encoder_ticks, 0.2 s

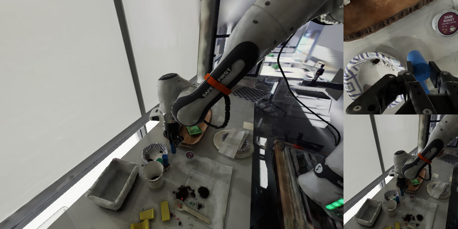R joints 7 24 5 -116 -5 141 -54, 589 116 118, 0 -1 -100, -93 37 0, 29. Camera 362 467 579, 45 -70 -56, -86 -51 -6
2125,2323,2101,727,1990,3648,1436,29

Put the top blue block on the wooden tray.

2102,2355,2101,719,1993,3692,1394,0
